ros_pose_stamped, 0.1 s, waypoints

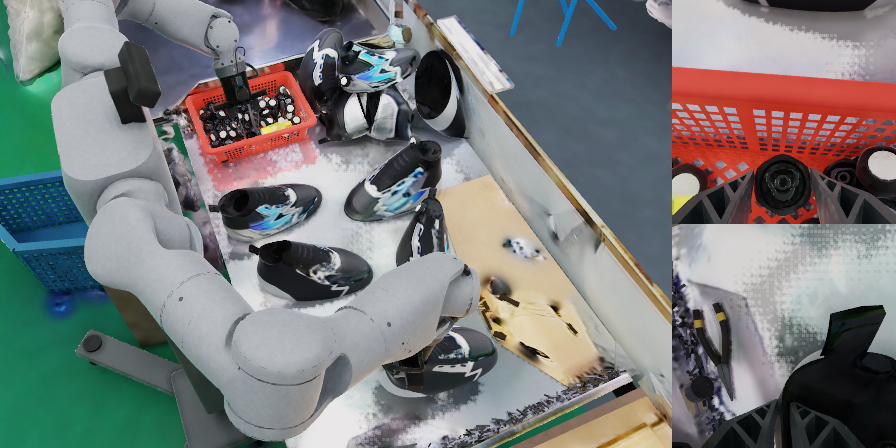R 317 -379 168, -19 -2 -98, 35 93 -8, 5. L 280 386 54, 5 -53 -85, -100 -9 -1, 29. Camera 67 -703 1146, 23 54 -81, 92 -38 0
right_pose: {position: {x: 0.3173, y: -0.3795, z: 0.1676}, orientation: {x: -0.179, y: -0.979, z: 0.026, w: 0.093}}
right_gripper: {position: 0.0052}
left_pose: {position: {x: 0.2803, y: 0.3865, z: 0.0544}, orientation: {x: 0.709, y: -0.649, z: 0.205, w: 0.184}}
left_gripper: {position: 0.0289}

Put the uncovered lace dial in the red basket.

right_pose: {position: {x: 0.3176, y: -0.3794, z: 0.1678}, orientation: {x: -0.185, y: -0.978, z: 0.027, w: 0.092}}
right_gripper: {position: 0.0000}
left_pose: {position: {x: 0.2786, y: 0.3895, z: 0.0355}, orientation: {x: 0.710, y: -0.649, z: 0.200, w: 0.187}}
left_gripper: {position: 0.0420}
